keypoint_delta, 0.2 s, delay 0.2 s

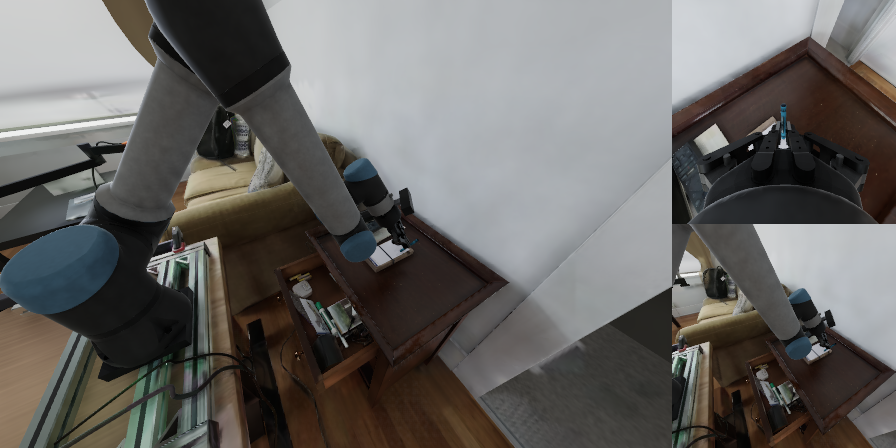R 205 470 465, 54 84 -8, -17 1 -99, 8. Camera 547, -2 64 77, 100 3 0

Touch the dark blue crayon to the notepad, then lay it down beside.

R569483465413535508414535523
